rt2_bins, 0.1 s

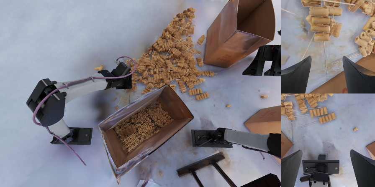R 274 -457 416, 46 2 -89, 0 -100 -2, 87. L 314 105 115, 36 -22 -91, -2 -97 22, 56. Camera 53 6 830, 28 1 -96, 2 -100 -1

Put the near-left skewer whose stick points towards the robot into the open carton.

0 128 128 128 128 128 128 0 129 129 121 131 131 130 68
